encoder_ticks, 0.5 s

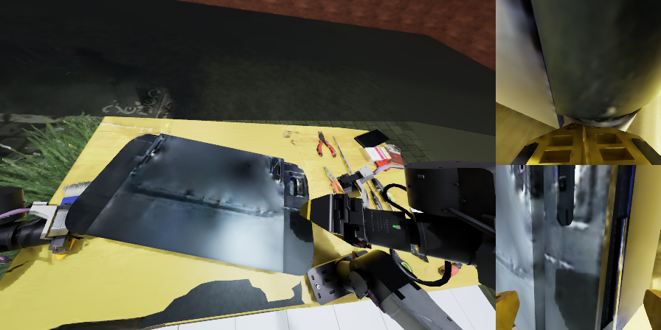R joints 3 32 34 -61 -33 37, 145 -303 158, 41 57 -72, -26 -68 -69, 88. L joints -17 116 33 33 63 45, 264 167 19, 2 -94 -34, -100 -3 3, 0. Camera 134 -117 454, 47 -22 -86, -24 -96 12
2082,2418,2437,1359,1673,2471,88,1860,3367,2421,2423,2766,2563,0

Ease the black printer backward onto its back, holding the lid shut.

2147,2410,2388,1435,1723,2528,87,1860,3367,2421,2423,2766,2563,0
